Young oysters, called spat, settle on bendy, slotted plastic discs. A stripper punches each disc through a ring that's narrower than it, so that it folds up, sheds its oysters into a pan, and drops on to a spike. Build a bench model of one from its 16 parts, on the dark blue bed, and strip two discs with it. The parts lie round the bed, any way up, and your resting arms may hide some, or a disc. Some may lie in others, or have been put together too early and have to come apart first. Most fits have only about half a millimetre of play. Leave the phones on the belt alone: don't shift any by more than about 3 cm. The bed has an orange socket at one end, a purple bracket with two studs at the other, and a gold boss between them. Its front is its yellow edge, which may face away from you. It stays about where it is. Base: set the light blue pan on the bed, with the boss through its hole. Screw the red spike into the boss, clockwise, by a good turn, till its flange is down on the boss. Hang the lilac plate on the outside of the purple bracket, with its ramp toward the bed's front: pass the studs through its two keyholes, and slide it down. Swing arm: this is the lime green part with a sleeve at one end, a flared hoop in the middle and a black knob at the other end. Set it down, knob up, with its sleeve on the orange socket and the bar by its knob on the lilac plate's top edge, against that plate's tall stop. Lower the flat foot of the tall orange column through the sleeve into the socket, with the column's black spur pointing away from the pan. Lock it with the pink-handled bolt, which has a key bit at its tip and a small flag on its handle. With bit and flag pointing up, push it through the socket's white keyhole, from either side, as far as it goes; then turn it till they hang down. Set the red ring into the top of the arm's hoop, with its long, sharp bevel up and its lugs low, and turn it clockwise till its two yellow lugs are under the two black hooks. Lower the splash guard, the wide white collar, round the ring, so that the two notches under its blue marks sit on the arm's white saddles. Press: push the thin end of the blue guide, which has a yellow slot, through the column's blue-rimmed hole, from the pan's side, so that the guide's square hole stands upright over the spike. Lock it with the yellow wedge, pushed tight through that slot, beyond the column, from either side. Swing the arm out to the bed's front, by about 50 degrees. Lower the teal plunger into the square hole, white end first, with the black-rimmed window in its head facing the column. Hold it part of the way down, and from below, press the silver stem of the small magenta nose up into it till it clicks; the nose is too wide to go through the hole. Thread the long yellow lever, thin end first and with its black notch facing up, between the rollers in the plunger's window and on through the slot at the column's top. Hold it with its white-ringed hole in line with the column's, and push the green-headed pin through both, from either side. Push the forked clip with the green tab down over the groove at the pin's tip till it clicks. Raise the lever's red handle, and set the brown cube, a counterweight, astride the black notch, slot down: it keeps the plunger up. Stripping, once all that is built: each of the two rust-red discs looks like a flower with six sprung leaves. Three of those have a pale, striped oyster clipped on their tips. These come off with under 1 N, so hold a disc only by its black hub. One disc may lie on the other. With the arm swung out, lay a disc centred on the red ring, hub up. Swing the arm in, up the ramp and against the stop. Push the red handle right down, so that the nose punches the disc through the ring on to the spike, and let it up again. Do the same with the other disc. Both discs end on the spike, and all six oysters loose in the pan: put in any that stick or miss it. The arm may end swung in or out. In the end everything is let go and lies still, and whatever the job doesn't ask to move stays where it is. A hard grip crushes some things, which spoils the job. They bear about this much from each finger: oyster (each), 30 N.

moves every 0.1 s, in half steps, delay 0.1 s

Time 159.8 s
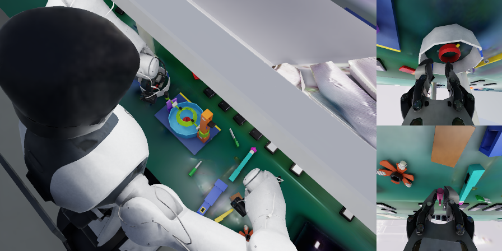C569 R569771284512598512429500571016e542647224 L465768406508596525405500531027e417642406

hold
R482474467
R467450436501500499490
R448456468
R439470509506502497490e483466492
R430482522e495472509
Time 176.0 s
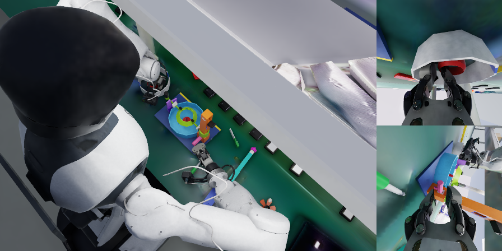C569 R511765324457540581470409529029e549669240 L465776408508597524405500531007e419647407

L500446500
L503438500
L503438500
L503462500
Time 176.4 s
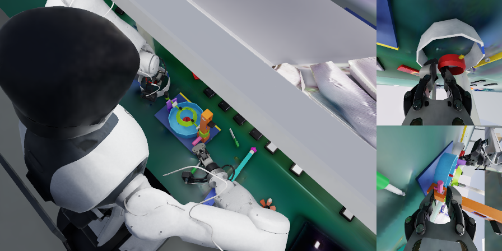C569 R511765324457540581470409529029e549669240 L465765408508597524405500531007e416641406

L503488500e503484494
Le508494494
hold
hold
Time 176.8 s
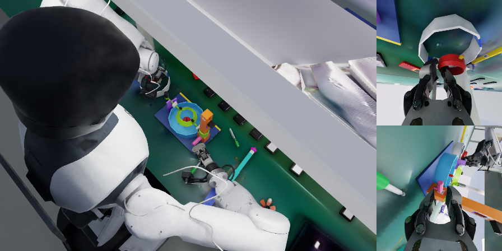C569 R511765324457540581470409529029e549669240 L465763409508597524405500531007e415637406

hold
hold
R504500493497508509535 L507472487500512500495
R507500484493516516535 L513444477500522500495
R502500480492516517524 L515438481501522499495
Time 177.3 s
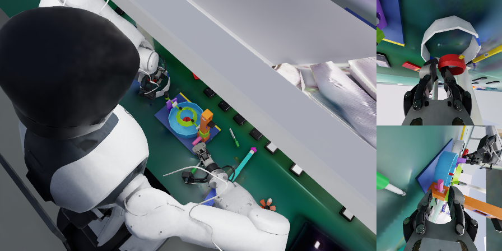C569 R512766323460539583477408532057e549669238 L466758406510597523408500539007e415634404

R502498480492516517507 L519442477501522499495
R506498481492518517500e489506457 L522444468500526500495e506444470
R505498483493516516500e487508455 L523448470501524499495e512448467
R505498486492518517500 L524454468501524499495
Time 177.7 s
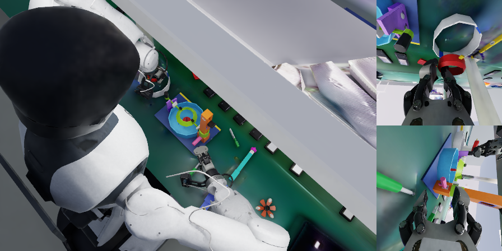C569 R513766319465540585492408539063e547669232 L471747400514597521416501554007e414624400

R505500483491518519500 L530458457500526500495
R504498481492514517500 L530462459501522499495
R505500480489514517500 L531468455500524497495
R506500481488516519500 L534474447499528499495
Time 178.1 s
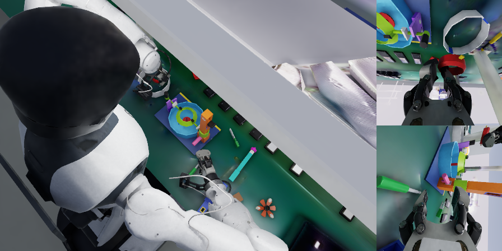C569 R514766315470542586509412546063e545669226 L476740391518597518426502568007e416618395

R505498486491512516500 L531478452499522499495
R507496484492514517500e482500461 L532484451499522499495e526482472
R506498481494520519500e477504457 L536488444499528499495e533484468
R505496486495518514500 L532490454500524497495
